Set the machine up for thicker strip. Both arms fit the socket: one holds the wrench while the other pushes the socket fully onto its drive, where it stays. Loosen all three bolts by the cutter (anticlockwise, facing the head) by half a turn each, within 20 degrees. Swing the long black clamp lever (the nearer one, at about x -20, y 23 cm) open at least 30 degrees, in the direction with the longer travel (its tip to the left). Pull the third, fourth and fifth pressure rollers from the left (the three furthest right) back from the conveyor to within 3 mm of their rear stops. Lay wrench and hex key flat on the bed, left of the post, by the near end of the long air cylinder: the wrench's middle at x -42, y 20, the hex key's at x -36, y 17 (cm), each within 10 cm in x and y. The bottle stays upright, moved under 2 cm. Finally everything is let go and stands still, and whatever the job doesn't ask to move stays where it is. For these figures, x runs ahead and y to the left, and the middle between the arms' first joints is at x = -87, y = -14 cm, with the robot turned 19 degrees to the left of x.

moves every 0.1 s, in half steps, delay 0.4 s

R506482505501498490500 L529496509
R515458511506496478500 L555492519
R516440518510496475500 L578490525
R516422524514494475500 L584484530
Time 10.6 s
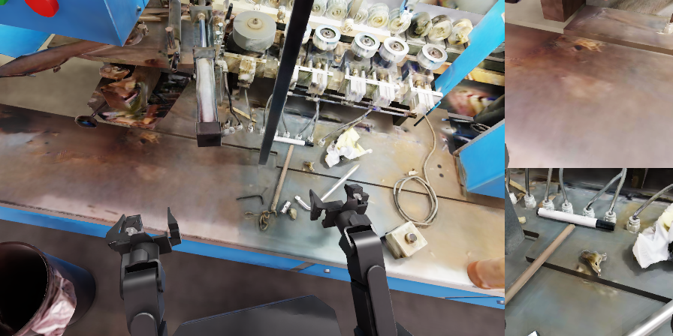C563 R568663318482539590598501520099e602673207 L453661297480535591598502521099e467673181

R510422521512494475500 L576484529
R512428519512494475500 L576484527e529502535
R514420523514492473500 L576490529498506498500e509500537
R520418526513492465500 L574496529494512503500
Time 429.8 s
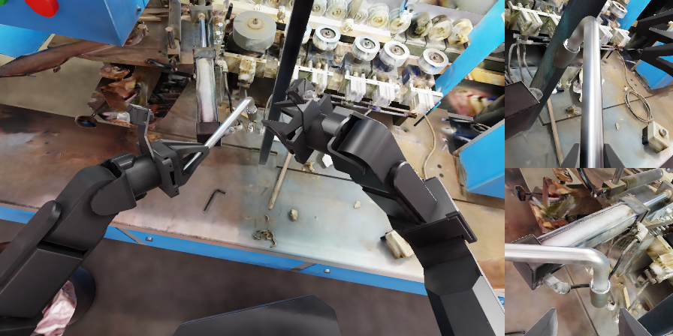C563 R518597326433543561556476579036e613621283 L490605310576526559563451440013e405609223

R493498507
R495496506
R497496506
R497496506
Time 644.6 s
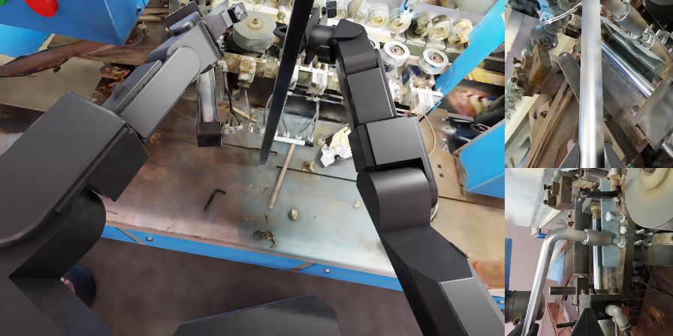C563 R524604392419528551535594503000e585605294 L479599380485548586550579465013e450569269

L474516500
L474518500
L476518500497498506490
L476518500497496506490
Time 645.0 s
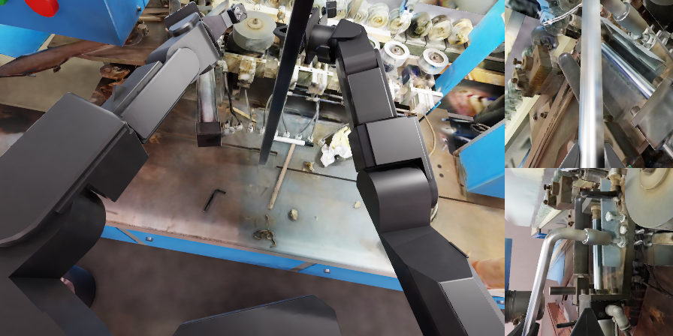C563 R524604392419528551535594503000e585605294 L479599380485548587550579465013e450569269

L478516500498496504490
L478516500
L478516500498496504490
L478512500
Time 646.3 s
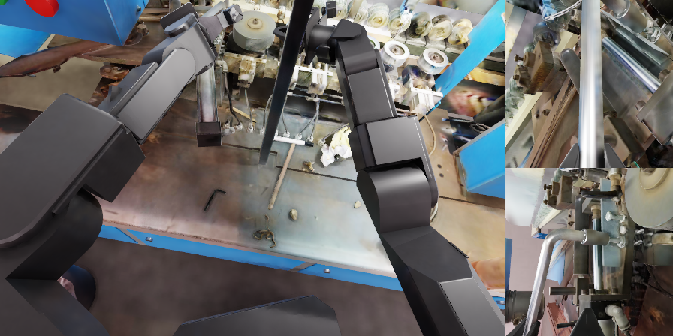C563 R524604392419528551535594503000e585605294 L476599380485547587549580465013e449569269

hold
L498502500
L496502502
L496502502
L498500500
L504496500
L508492501
L510486501
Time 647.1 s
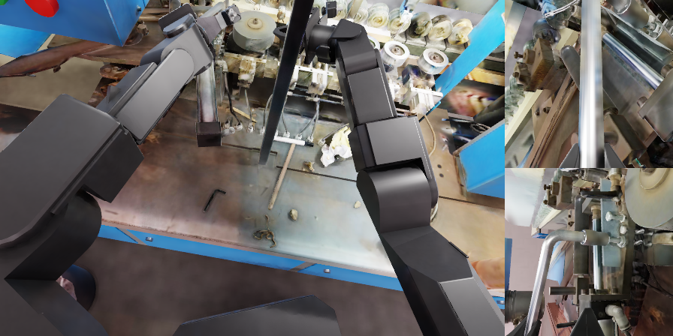C563 R524604392419528551535594503000e585605294 L475600380484547587549580465013e448569269

L512480501
L514480501
L516476501
L518470502
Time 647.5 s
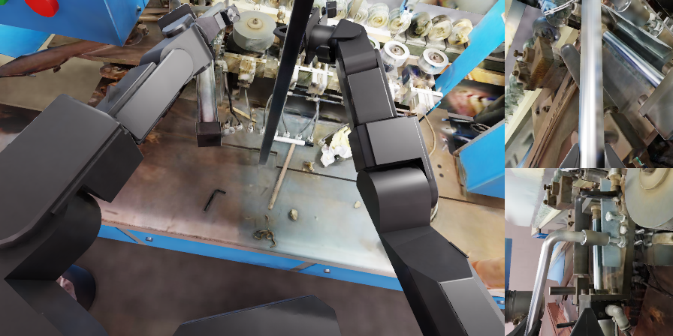C563 R524604392419528551535594503000e585605294 L475600380483548586549580465013e448569269

L522464504
L522464504
L520468504
L520470502
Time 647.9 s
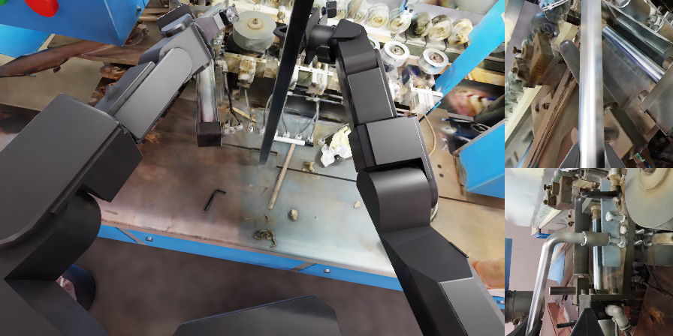C563 R524604392419528551535594503000e585605294 L474600380482549586549580464013e449569269

L520468502
L520472504504504498490
L524484502504504498490
L522494500
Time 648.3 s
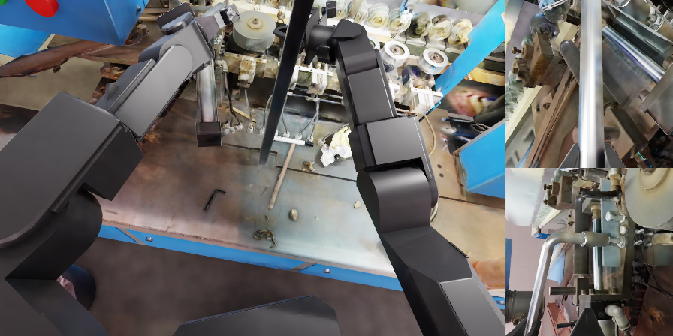C563 R524604392419528551535594503000e585605294 L474599380482549585548580464013e449568269

L520500498
L514500497
L510500499
L508500499
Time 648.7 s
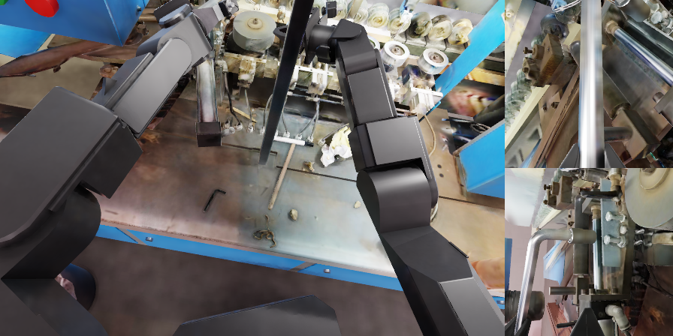C563 R524604392419528551535594503000e585605294 L474596380481548586549580466013e449567269

L506500499
L506500499
hold
hold
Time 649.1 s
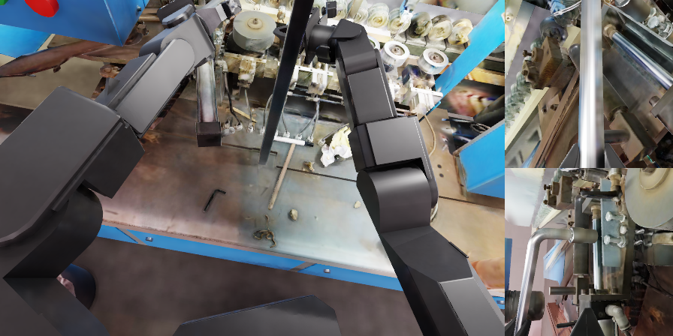C563 R524604392419528551535594503000e585605294 L475596380482548586549580466013e450567269

hold
hold
L499502506498502502490
L501500512496504502490
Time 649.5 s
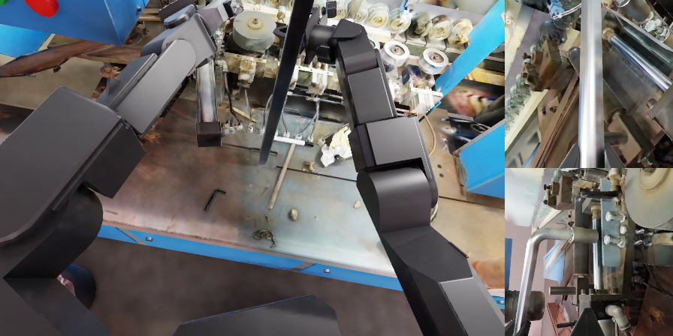C563 R524604392419528551535594503000e585605294 L476596380482548586549580466013e450567269

L500496518496504504490
L490490517
L480486516500498504490
L480488516497500506490
L482490518497500506490
L486488517499500506490
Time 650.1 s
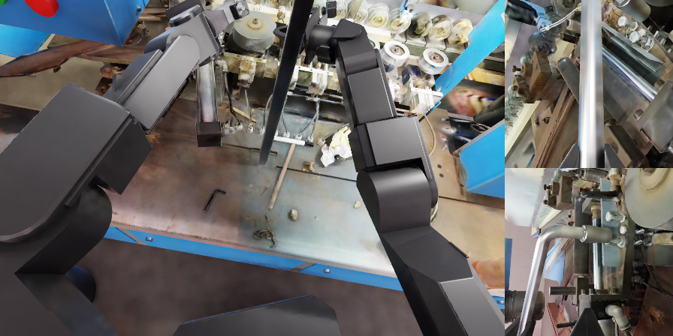C563 R524604392419528551535594503000e585605294 L480597381487550586546580461013e453566270

L485492515499500506490
L481498514497500506490
L479498514497500506490
L477498512499498508490
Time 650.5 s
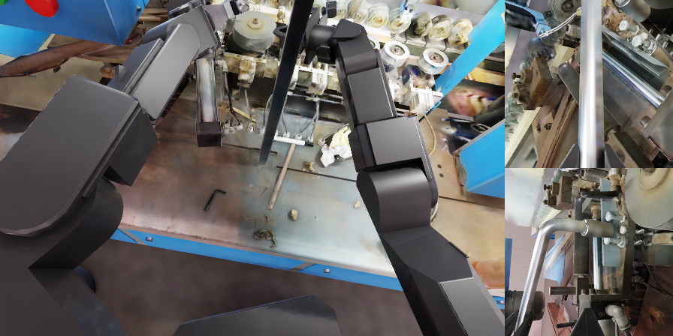C563 R524604392419528551535594503000e585605294 L480597384489552585544579457013e457565271

L477500510501498508490
L477504508499500506490
L479504506499500506490
L479506506499500506490
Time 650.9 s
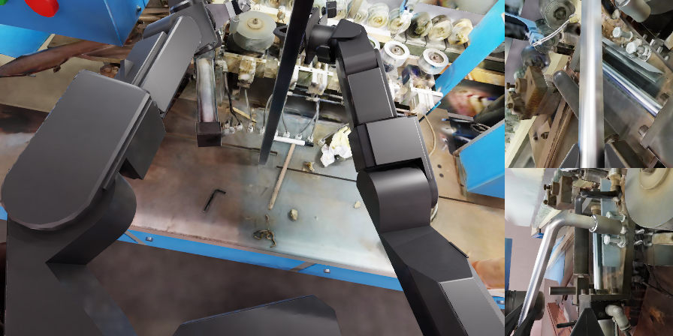C563 R524604392419528551535594503000e585605294 L481598386491554584541579454013e461564272

L481512506499500506490
L479516506497500508490
L482516504497500506490
L480510504499496506490
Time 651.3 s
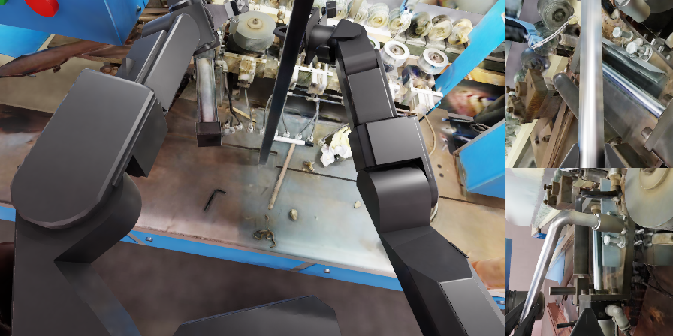C563 R524604392419528551535594503000e585605294 L480599387493554584539579453013e463564273

L480506502500496504490
L480502502500496504490
L482504502
L482504502
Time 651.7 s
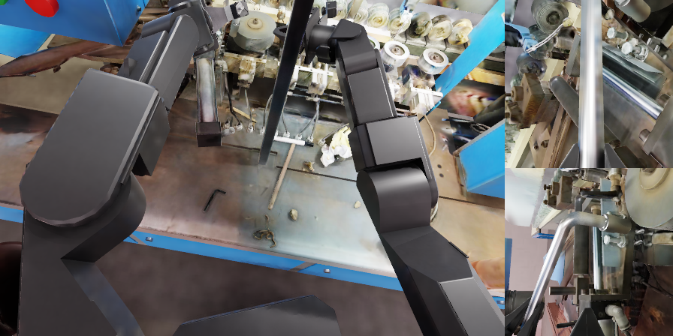C563 R524604392419528551535594503000e585605294 L480600388494554584537579451013e464564273

L486502501
L494502499
hold
hold
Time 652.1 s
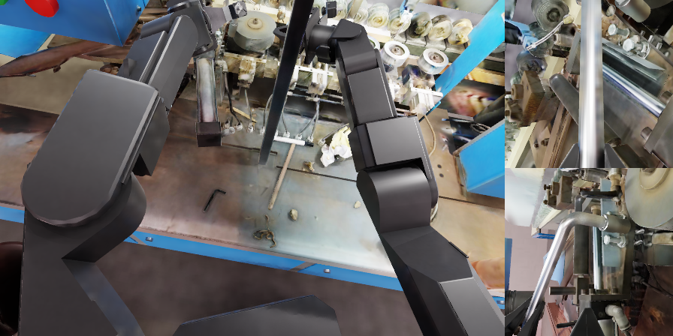C563 R524604392419528551535594503000e585605294 L479601388493554584537579452013e464565273

hold
L494502501
L488506503500504502490
L488504503
L482506502
L484504505500502498490
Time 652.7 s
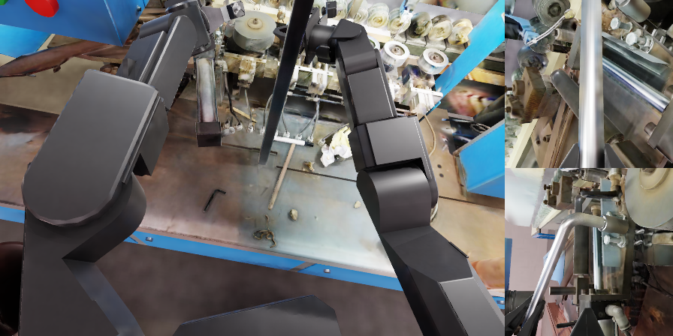C563 R524604392419528551535594503000e585605294 L478601388492554584536580452013e465565273

L488504503
L484504503
L488504503500502500490
L488506505
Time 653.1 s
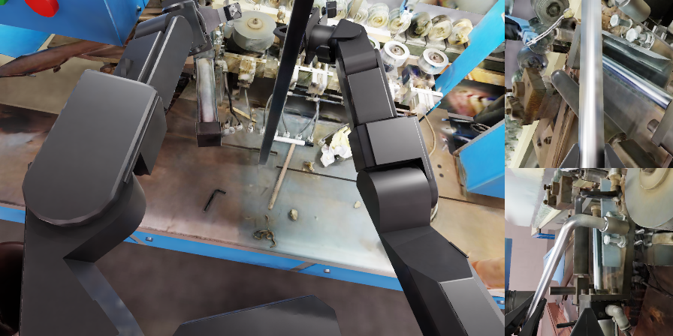C563 R524604392419528551535594503000e585605294 L477601388495554584534580451013e465565273

L484506505
L490506503
L496504502500502500490
L498504502
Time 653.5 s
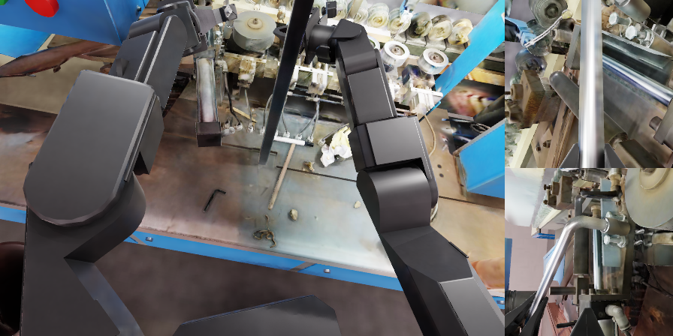C563 R524604392419528551535594503000e585605294 L475602389497554584534580450013e465565273

L494502501
L494502501
L496502502
L496502502
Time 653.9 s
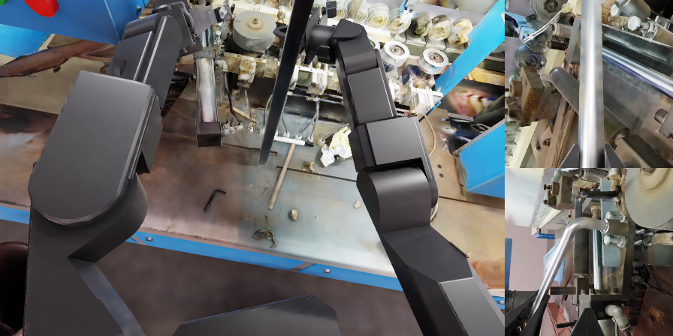C563 R524604392419528551535594503000e585605294 L473603389497554584533580450013e465565273

L494504501
L494504501
L494504499
L492504501
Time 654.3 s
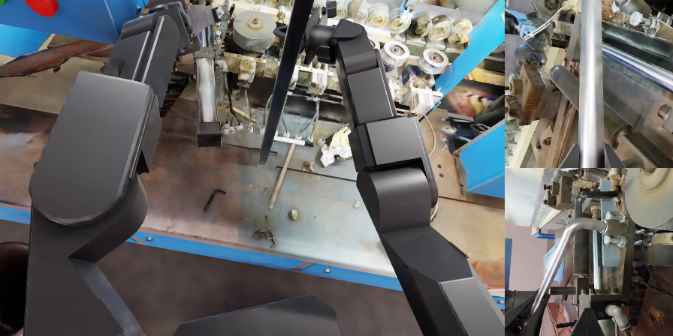C563 R524604392419528551535594503000e585605294 L471603389497554584533580450013e466565274

L492504501
L492504501
L494504501
L494504499
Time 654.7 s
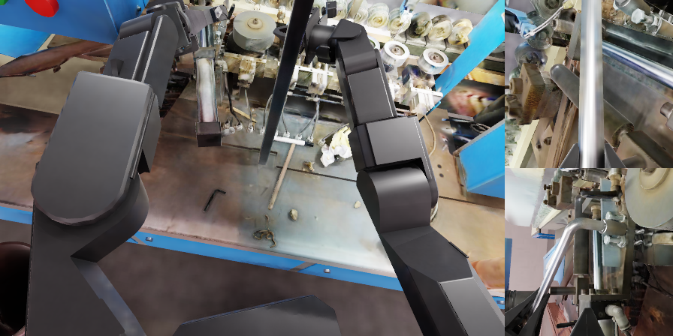C563 R524604392419528551535594503000e585605294 L471603390497554584533580450013e466566274

L494504499
L494504499
L496502500
L494502499
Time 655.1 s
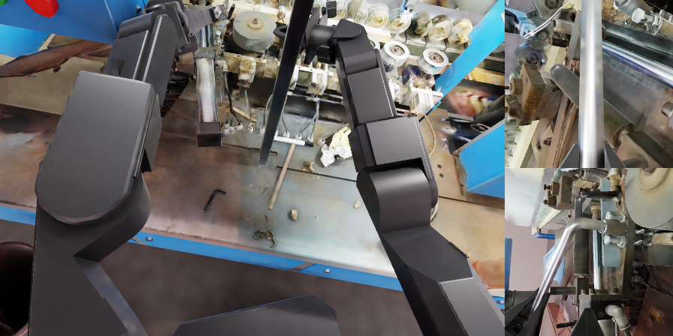C563 R524604392419528551535594503000e585605294 L471603390498554584533580450013e467566274

L494502499
L496502500
L496502500
L496502500
L496502500
hold
L496502500
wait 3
L496502502
L494502501500502500490
L494502501
L496502502498504502490
L496500502
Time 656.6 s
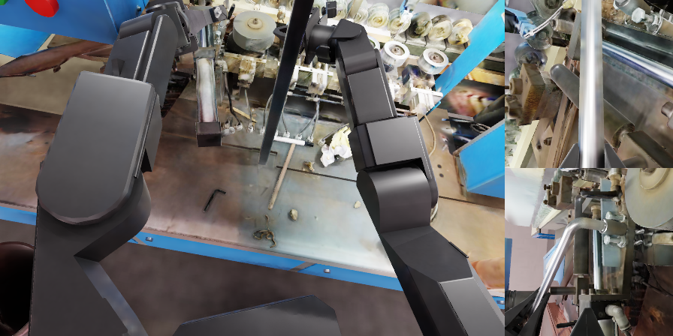C563 R524604392419528551535594503000e585605294 L470604390498554584533580450013e467566274

L496498502500502504490
hold
L498500500
hold
